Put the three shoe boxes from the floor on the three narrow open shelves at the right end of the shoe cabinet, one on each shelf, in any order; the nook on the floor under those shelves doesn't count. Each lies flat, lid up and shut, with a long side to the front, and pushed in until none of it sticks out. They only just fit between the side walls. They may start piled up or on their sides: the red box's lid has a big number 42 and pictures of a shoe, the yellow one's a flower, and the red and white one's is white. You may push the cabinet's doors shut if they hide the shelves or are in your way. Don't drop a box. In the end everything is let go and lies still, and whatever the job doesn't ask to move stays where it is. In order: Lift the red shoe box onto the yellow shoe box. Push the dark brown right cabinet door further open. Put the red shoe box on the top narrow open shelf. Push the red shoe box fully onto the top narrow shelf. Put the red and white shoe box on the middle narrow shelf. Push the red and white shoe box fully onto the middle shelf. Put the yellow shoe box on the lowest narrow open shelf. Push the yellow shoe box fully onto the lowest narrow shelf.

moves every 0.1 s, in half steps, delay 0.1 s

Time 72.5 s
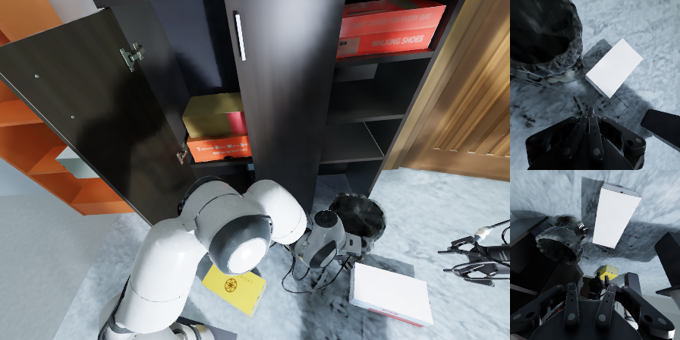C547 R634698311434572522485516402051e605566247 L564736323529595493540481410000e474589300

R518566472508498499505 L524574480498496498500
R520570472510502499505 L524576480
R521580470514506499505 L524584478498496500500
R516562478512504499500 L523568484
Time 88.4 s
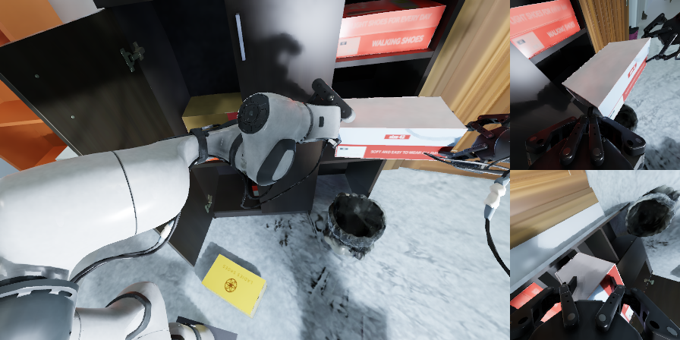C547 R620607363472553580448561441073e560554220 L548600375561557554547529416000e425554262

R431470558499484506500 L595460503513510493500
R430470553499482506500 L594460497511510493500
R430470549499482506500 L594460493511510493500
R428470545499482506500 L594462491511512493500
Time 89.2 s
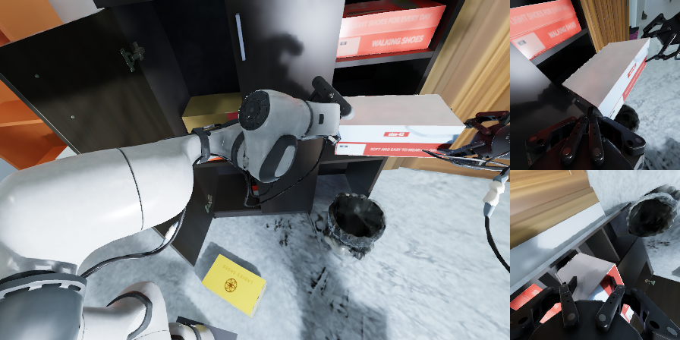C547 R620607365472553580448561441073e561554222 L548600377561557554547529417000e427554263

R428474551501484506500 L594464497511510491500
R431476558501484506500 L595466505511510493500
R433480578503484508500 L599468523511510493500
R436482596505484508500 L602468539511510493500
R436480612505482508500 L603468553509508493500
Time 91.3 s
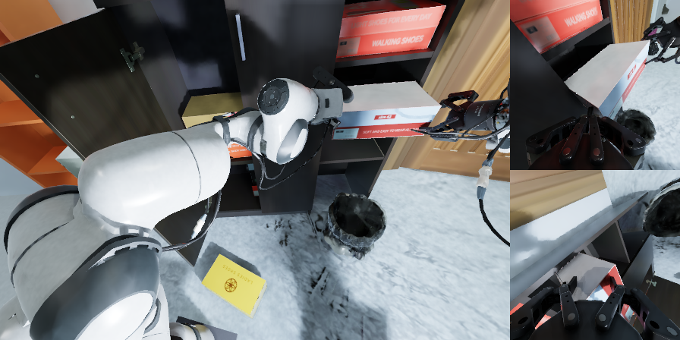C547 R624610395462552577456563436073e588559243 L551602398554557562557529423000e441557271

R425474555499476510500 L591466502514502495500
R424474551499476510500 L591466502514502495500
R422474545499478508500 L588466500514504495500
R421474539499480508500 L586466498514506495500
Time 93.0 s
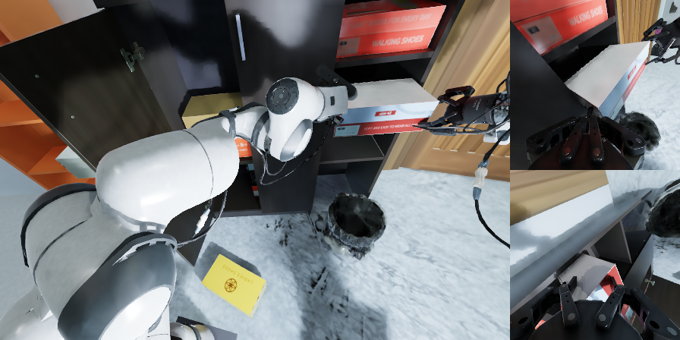C547 R626611402458552575458562434073e594562248 L553602401552556565561529426000e445558273

R427478563501484508500 L597476523512510497500
R427478563501484508500 L599476523512510497500
R427478563499484506500 L600478521510512497500
R430478565499486506500 L600478521510512495500
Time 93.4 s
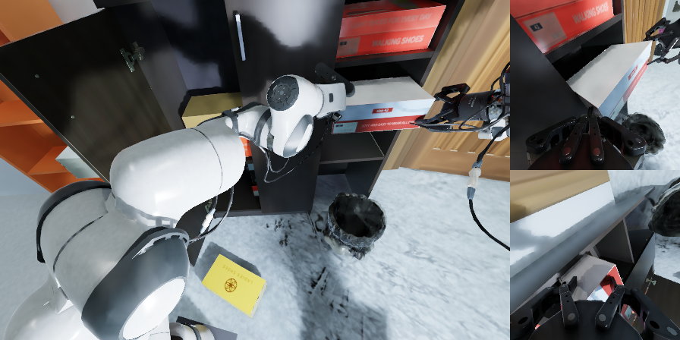C547 R625611406457551575458562433073e597564252 L552602406551556566562530427000e448560275

R428480565499486506500 L600478521510512495500
R428480565501486506500 L600480523510512495500
R428482565501486506500 L600482523510512495500
R429492563501486506500 L600492521510512495500
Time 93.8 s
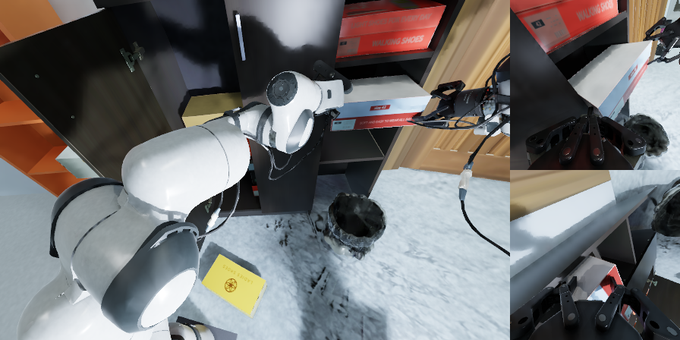C547 R625611411457552574458562433073e598567255 L552603411550556566562530427000e450561277

R431498558499486506500 L600500517508512495500
R430500553499486506500 L599502511508512495500
R432500546499486506500 L599502507508512495500
R432498542501488506500 L599498503508512495500
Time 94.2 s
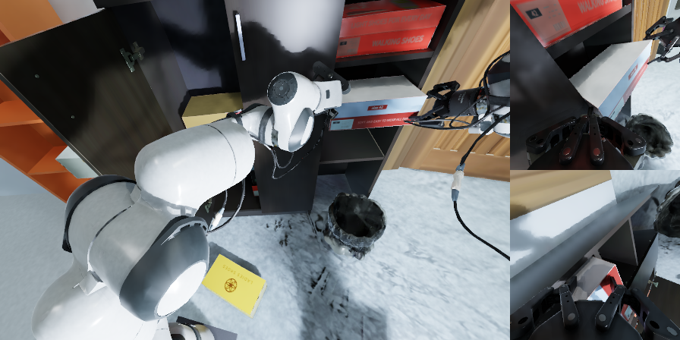C547 R625613414457552574459561433073e600569258 L552605414550557565562530427000e452562280

R431498538501488506500 L596498499508512495500
R431502536499488506500 L594500499508512495500
R431506534499486506500 L592504500508512495500
R431510534499486506500 L593508502508512495500
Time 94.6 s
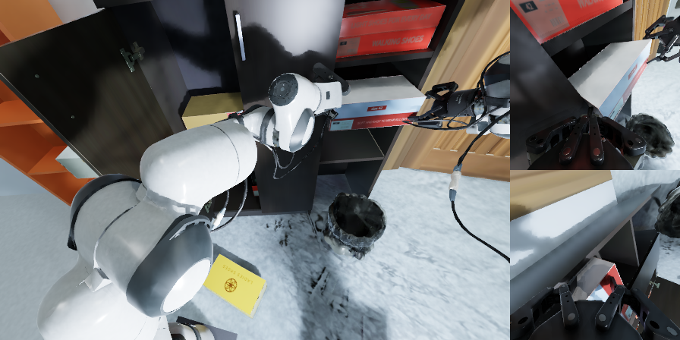C547 R626614416458552574458562433073e601570259 L553606415550557565561530427000e453563280

R431510534499486506500 L592508500508512495500
R431510534499486506500 L592508500508512495500
R431510532499486506500 L592508500508512495500
R431510532499486506500 L592508500508510495500
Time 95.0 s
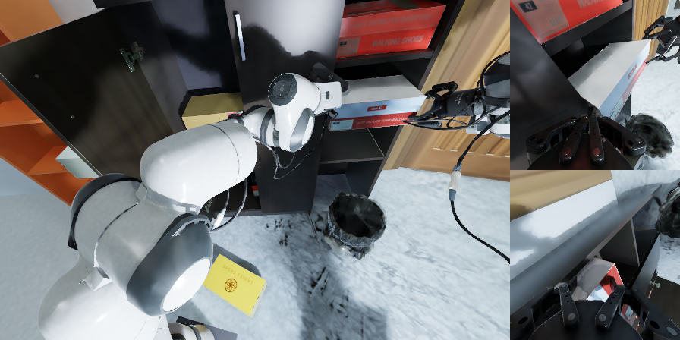C547 R626614416458552574458562433073e601570259 L553607415550557565561530427000e453563281

R430510530499486506500 L592508500508510495500
R430510530499486506500 L592508500508510495500
R430510530499486506500 L592508500508510495500
R430510530499486506500 L592508500508510495500
R456506522498492504500 L562506496508508497500
R481504512498496504500 L532502493506506499500
R483502512 L528502493506506499500
R508500501500500502500 L499500490506506499500
R533496491500506502500 L469494489506504501500
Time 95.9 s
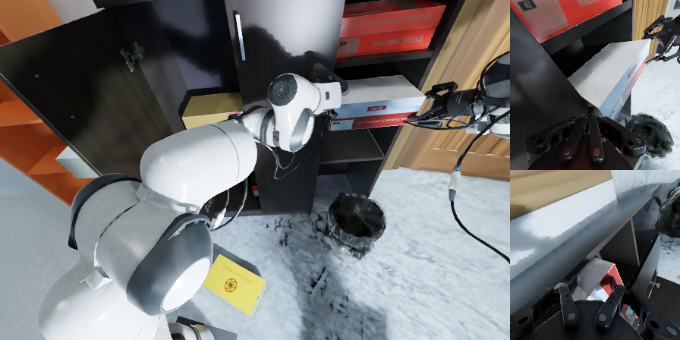C547 R626615416457552574458561433073e601570259 L553607415550557565561530427000e452563280

R537494491500506502500 L467492489506504501500
R537488463500506502500 L469488465506504501500
R526484437 L479488444506504501500
R517482422 L488490429506504501500
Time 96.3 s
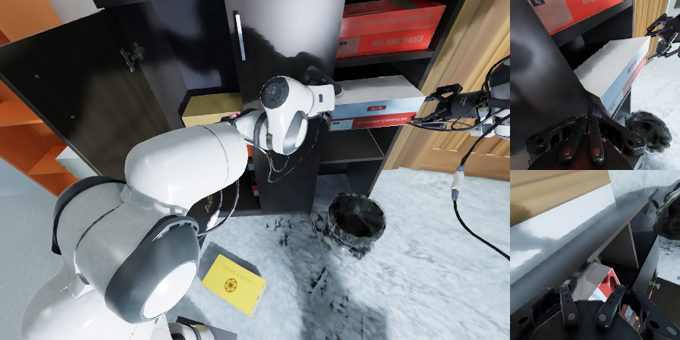C547 R629616413458552575457561433073e601569258 L547607412550558565561530427000e448561278

R512482407 L495492418506504499500
R507484401 L494492416506504497500
R505486403 L495492424506504497500
R475488428502508500478 L493490420506504497500
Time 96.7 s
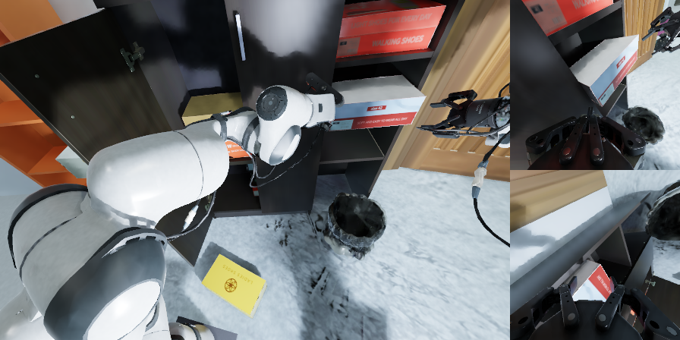C547 R631615401458552575456561433073e596563250 L545608401549558565561531427000e440557272

R444488455502514500478 L492488416506504497500
R432488476502516500481 L497486424506506497500
R421488497502518498473 L503484447504506498500
R417488512502520498477 L509484471504506498500
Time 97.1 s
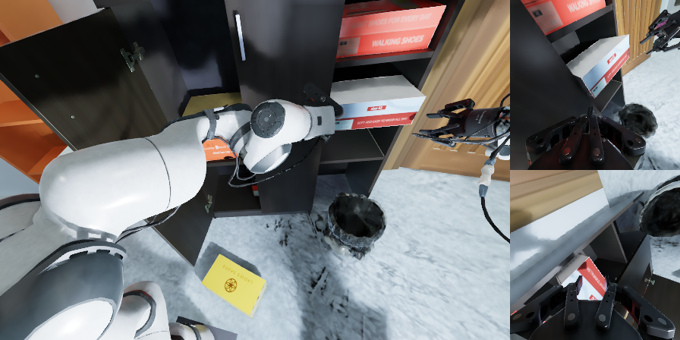C547 R623615393461552576453560435052e587558242 L542608390549558566561531427000e432555268

R418486522502520500476 L511486491506504499500
R417486532502522502470 L516486501506504499500
R417482538500522504479 L516486503506504499500
R423480541502520504482 L516484505506504499500
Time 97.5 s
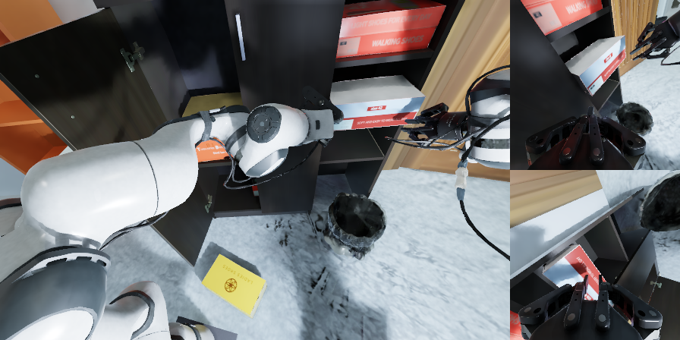C547 R610616395469553579450562439017e579556239 L541609387550558565561530427000e429554266

R433476556503516506491 L516484505506504499500
R442476572503514506492 L513486509506504499500
R457476576503512508494 L509488511
R468480595503508508500 L505494512
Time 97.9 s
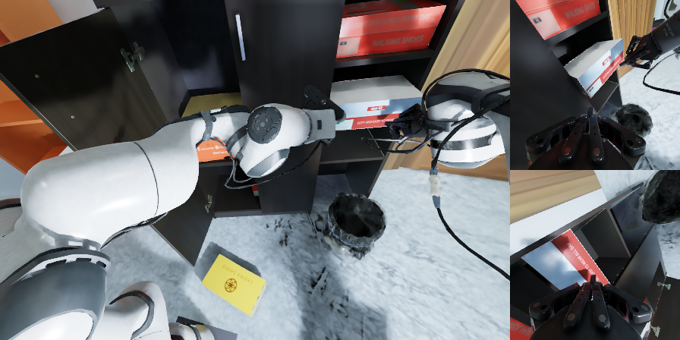C547 R598616399475553581447562442000e576556240 L542607386551556565560530426000e429554266

R478480616505506508500 L505500510
R488478616505504508500 L507502507
R497480621505504508500 L507504505
R503478616505504508500 L506504503
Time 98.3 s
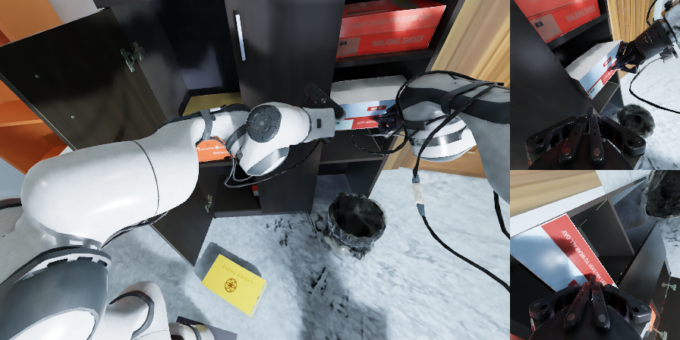C547 R593616408476554581447562442000e579558245 L542606387551556565559532426000e429554266

R508476612507504509500 L504502502
R508476592507506509500
R512476583507506507500
R511476577505506506500
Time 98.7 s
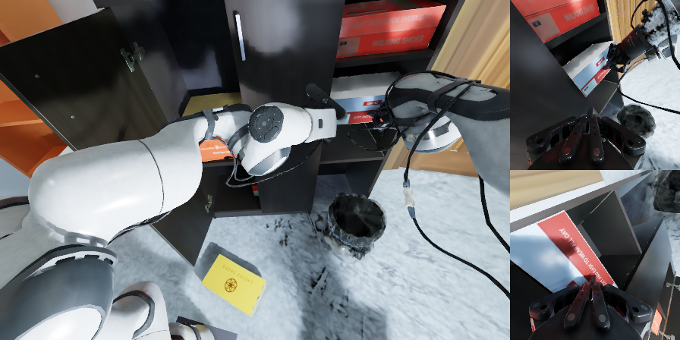C547 R592617417475554581446561442000e584562253 L543607388551556566559532426000e431555267

R511474573505506506500
R508474570507506507500
R510476565507504507500
R512478563507504505500
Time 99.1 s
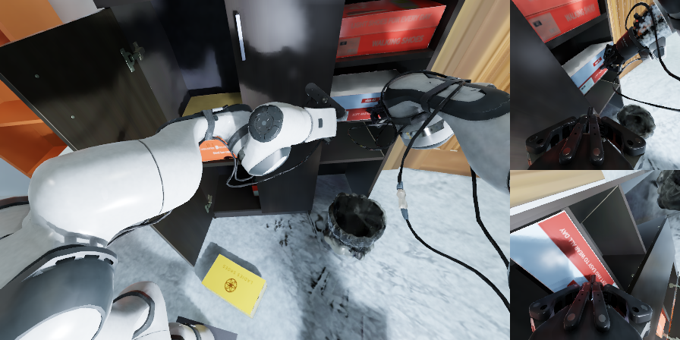C547 R592616422475554581446561442000e585564257 L543606388551556565560532426000e431555267

R512478563505506506500
R510480561505506506500
R509480555505506506500
R509480549505504506500
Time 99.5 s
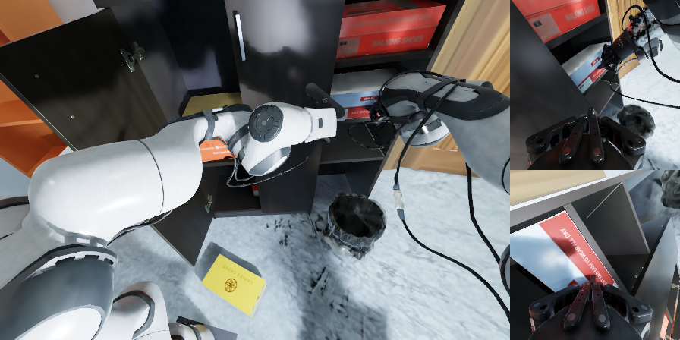C547 R592616425475554581446561443000e586565259 L543606388551556565560532426000e431555267

R510480545505504506500
R510480541505506506500
R510482539505506506500
R509482537505506506500
